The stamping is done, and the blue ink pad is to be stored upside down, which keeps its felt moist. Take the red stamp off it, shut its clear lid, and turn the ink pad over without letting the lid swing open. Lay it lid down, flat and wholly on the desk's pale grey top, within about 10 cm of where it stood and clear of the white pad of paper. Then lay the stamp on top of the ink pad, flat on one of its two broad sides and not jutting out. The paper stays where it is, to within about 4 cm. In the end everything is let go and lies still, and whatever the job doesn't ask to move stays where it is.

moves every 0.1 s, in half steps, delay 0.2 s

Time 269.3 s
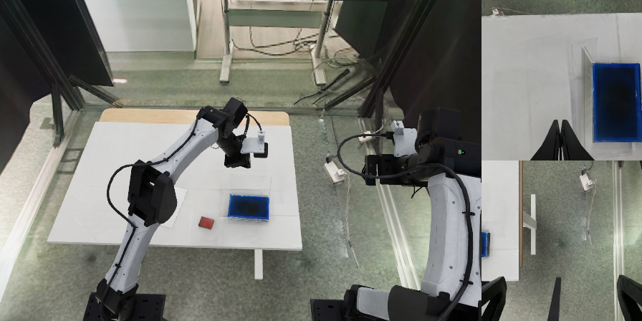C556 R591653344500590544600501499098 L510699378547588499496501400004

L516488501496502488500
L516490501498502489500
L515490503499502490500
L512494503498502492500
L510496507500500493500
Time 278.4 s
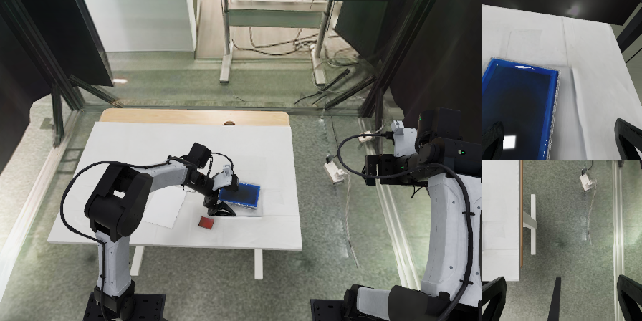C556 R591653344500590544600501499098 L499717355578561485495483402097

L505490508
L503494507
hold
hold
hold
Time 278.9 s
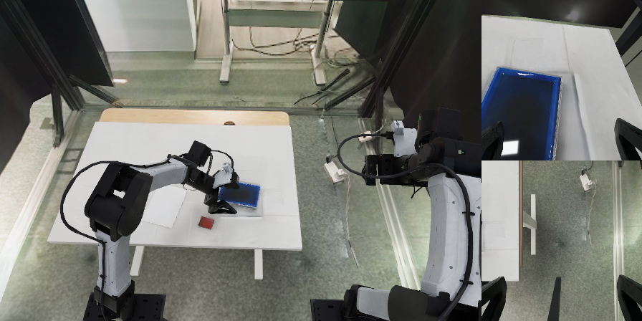C556 R591653344500590544600501499098 L500715356580559485493485401097

L485498523499506502500
L471496548499512502500
L459498566497516501500
L450506555493518503500
L459512523491518503500
L471512498488518504500
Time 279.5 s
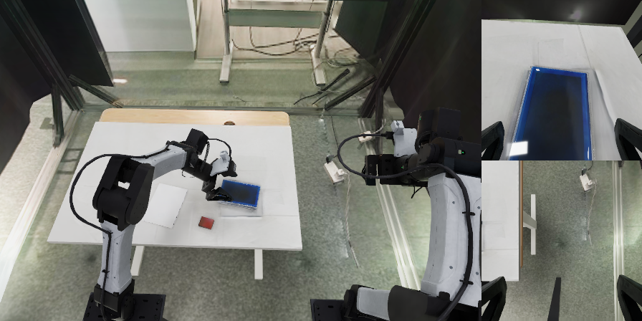C556 R591653344500590544600501499098 L497714369580558485490490401097

L484508477486514503500
L492502476487510501500
L496502473490506501500
L500500478490504501500
L499502483493502500500
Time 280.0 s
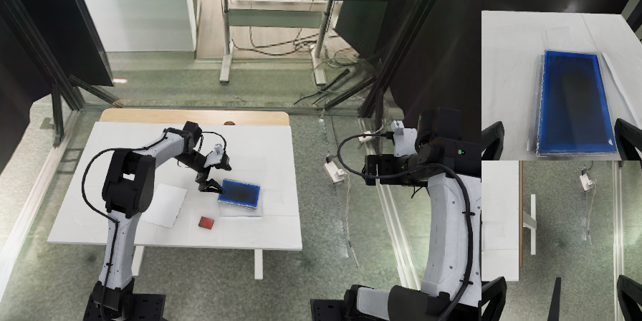C556 R591653344500590544600501499098 L492715373578559479483489402097

L501502484492500502500
L500502488493500500500
L499502490
L498502492
L499504494
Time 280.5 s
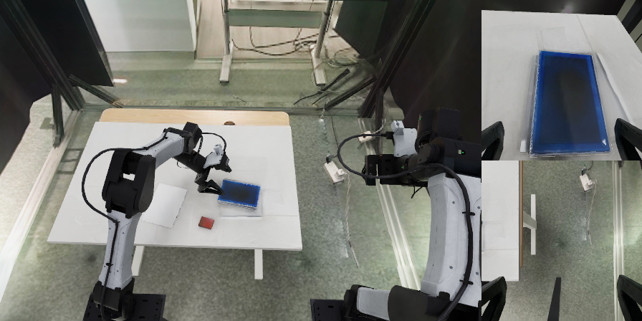C556 R591653344500590544600501499098 L492715372578559477482487403097

L499504497
L499504497
L499504497
L499504497
hold
hold
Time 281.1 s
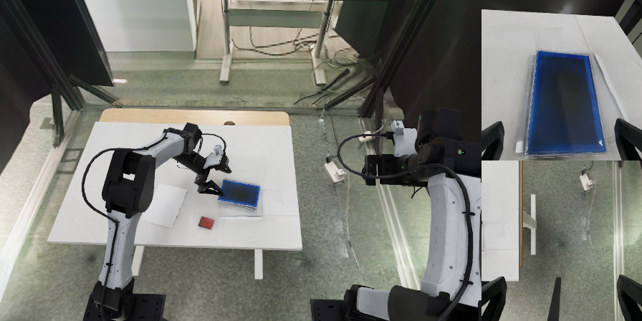C556 R591653344500590544600501499098 L492715371578558476482485403097

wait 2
L508510491
L515518481
L515522477
L518514483506502499500
L514496500511500498500
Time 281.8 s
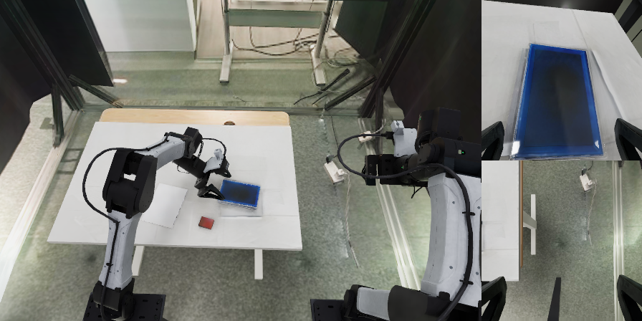C556 R591653344500590544600501499098 L492719368577558474482481403097

L508492505511500498500
L505492503511500498500
L503492502510500499500
L501498503512500500500
L501502503513500502500
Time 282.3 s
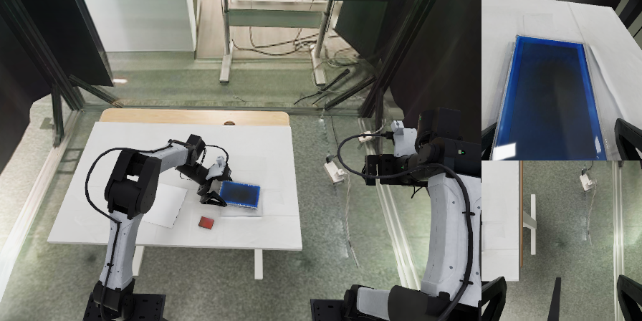C556 R591653344500590544600501499098 L494723365578557474481482403097

L501506503515500503500
L498508506514500504500
L497510508514500504500
L497508508512500508500
L496508507511498509500
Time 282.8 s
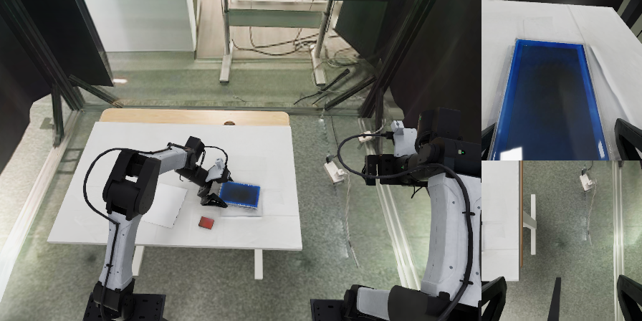C556 R591653344500590544600501499098 L494724365580555477480487403097

L494506506508498510495
L495506504507498512495
L495506504505498510494
L493504503504498512494
L494504501504498512494
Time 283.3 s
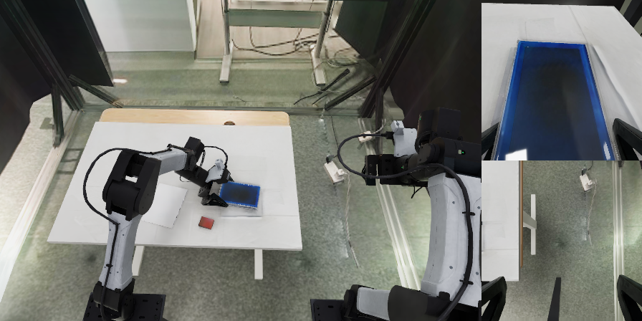C556 R591653344500590544600501499098 L495724366581555478480490402092

L494504498501498510494
L494502498498498506494
L496502499499500502494
L496502499499500502495
L496502499499500502495
